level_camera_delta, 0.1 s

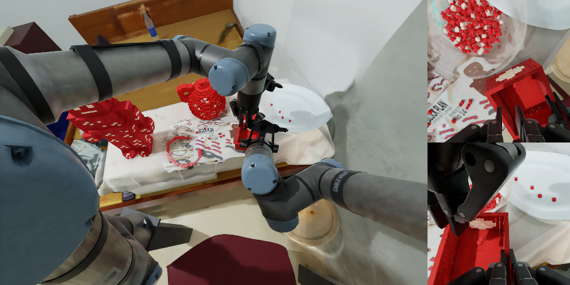R 92 584 308, 15 74 66, 97 2 -24, 7. L 40 547 359, -12 98 -15, 75 -1 -67, 21. Camera 654, -12 88 47, 99 14 0

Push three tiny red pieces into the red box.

R500500500500500500493 L478502502504519495507
